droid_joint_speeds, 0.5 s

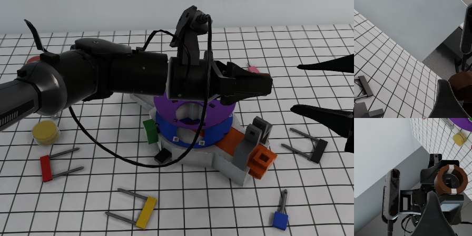R joints -5 75 -47 85 63 16, 314 -118 281, 50 82 -28, -61 10 -78, 48. L joints -25 104 -76 -88 59 72, 337 -63 266, 8 -98 -19, -77 -18 61, 32. Camera 17 48 581, 64 1 -77, -1 -100 -2

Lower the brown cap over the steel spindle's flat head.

[0.02, -0.01, 0.01, 0.01, -0.02, 0.02, 0.51, 0.00, 0.00, -0.01, 0.01, 0.00, -0.01, 1.00]
